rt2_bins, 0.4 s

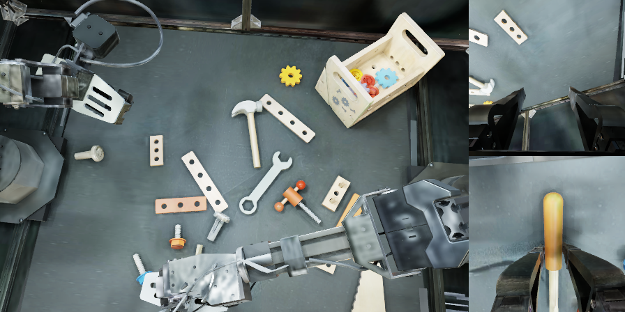R -208 60 13, -22 1 -98, 6 100 0, 18. L 138 228 166, 42 -15 -90, 43 90 5, 60. Camera -122 -21 711, 29 3 -96, 9 -100 0

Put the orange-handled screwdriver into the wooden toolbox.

0 128 127 151 127 128 128 226 128 128 128 128 128 128 0
